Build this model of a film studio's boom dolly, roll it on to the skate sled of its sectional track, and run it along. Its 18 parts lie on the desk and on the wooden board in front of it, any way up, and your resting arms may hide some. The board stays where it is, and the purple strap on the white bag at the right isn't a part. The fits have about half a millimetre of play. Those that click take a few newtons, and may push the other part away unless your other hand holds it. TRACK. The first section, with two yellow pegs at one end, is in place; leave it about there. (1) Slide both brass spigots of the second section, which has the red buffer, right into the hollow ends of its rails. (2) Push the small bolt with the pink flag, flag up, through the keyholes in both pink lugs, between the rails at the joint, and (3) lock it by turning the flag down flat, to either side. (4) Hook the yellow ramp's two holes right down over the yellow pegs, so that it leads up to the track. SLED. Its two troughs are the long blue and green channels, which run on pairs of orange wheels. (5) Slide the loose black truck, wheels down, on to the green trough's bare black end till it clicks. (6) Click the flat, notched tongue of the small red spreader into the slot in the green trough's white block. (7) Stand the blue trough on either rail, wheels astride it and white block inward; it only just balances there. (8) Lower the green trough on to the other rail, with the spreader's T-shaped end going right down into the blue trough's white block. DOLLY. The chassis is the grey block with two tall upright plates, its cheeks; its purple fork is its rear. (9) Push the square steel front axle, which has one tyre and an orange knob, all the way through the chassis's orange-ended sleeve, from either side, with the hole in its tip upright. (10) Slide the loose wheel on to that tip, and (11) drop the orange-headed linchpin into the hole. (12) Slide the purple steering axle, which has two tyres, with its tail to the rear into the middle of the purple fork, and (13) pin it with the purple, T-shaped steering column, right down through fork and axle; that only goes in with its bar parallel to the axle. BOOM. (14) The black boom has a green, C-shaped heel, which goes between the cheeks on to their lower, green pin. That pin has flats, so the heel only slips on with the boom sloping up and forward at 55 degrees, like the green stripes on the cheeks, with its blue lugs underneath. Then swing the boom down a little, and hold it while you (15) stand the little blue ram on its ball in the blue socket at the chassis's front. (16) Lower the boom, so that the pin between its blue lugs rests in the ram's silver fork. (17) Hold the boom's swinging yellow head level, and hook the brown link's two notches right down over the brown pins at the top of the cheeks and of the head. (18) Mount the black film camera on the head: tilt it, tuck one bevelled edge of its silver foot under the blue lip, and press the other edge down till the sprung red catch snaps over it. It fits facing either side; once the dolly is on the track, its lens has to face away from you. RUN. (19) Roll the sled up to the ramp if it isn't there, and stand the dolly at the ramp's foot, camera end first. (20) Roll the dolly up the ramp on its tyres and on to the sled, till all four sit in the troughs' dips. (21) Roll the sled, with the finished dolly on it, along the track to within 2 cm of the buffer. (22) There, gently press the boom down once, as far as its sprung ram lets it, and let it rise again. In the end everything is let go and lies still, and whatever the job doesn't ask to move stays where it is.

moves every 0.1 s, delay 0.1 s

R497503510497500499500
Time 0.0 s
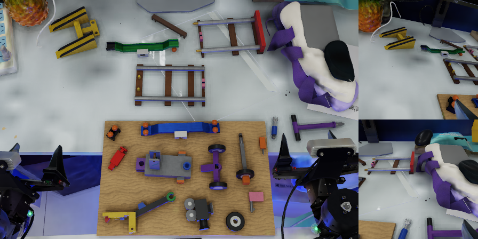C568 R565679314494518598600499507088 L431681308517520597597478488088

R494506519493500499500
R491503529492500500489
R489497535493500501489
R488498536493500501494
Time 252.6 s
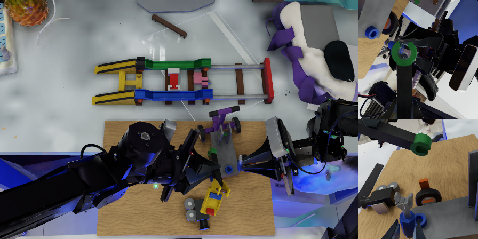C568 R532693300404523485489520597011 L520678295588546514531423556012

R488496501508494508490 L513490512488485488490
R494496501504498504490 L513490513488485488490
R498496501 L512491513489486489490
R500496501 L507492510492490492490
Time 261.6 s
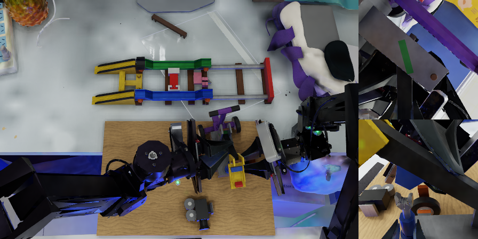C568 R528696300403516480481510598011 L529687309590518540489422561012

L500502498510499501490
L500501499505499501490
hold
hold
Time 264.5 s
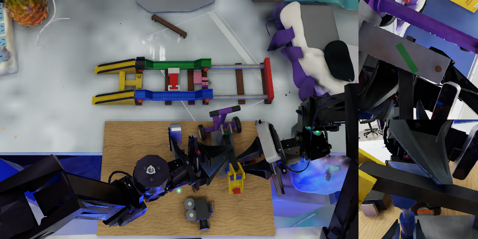C568 R528696300403516480481509598011 L528690308589512545493408538019

hold
L498498498
L495497497
L490497494
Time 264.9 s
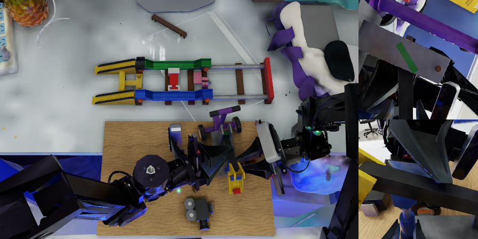C568 R528696300403516480481509598011 L528689307589512545493408539019

L488496493
L488496493
L491495495
L493496496
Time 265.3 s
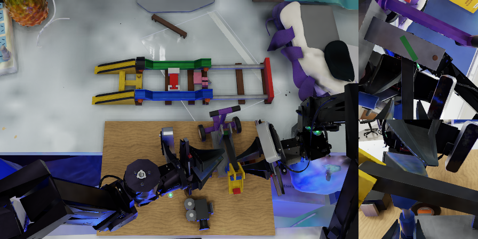C568 R528696300403516480481509598011 L524689305588512545493408539019

L493496496
L493497496
L493497496
L493497497
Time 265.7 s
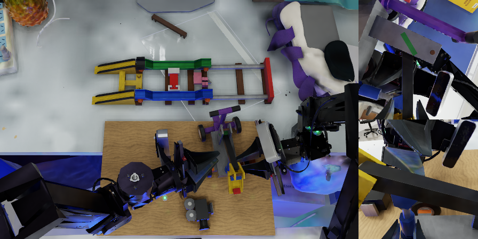C568 R528696300403516480481509598011 L521688304589512545493408539019

L496497498
L499497499
L500498499
L500498499
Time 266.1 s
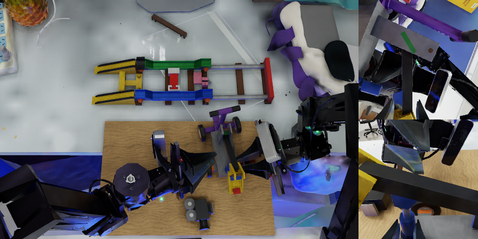C568 R528696300403516480481509598011 L520688303589512545493408539019

L500498499
L500498499
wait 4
R500500500500500500514
R500500500500500500508
R499500500500500500505
R499498501
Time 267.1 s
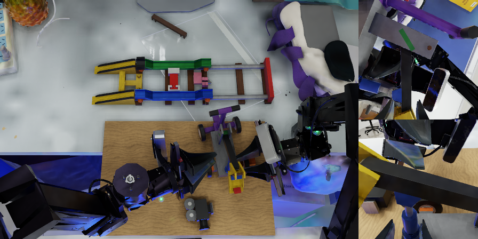C568 R528697300404517479480508598020 L520687303589511545492408539019

R499498501
R499498501
R499498501
R502497501
R506497502
R514495507
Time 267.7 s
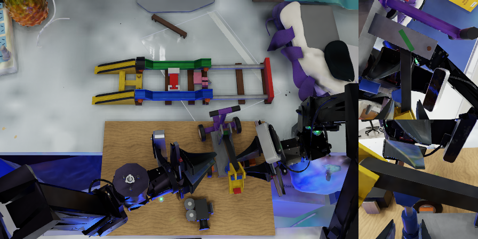C568 R528697300404517478479509597019 L520687303589511545492408539019

R519492511500501500500
R513490524500501497500
R505490535500501493500
R500491534499502493500
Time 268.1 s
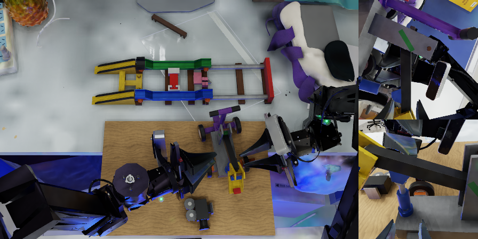C568 R534696305406522476477509597019 L520687303589511545492408539019

R497492535500503493500
R495493539500504493500
R494492543502505492500
R496492528501505496500
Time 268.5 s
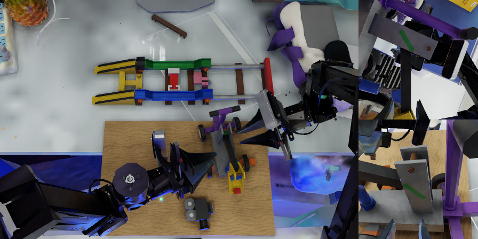C568 R533696318409535476479510597019 L520687303589511545492408539019

R495491528501506496500
R493491535501506495500
R491489544504507494500
R493491528502505498500
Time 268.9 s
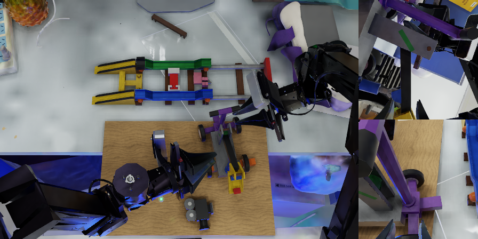C568 R531696329413545482485510598019 L520687303589511545492408539019

R494493527502507498500
R492493534502508497500
R489492543504509496500
R491491528503506500500
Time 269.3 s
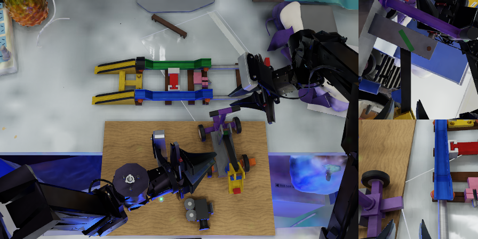C568 R529696340416554490493508599019 L520687303589511545492408539019

R491493526502507500500
R489494533503508499500
R486493541505510498500
R490492527503506501500
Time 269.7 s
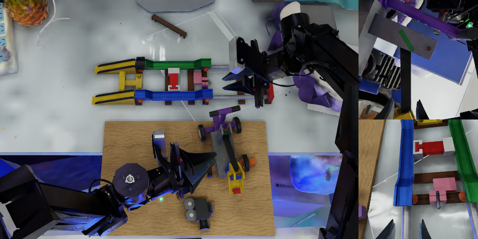C568 R526697351419559499503505600019 L520687303589511545492408539019

R490493527503507502504
R487494532503509501500
R483494539505510500500
R486491526504506502500
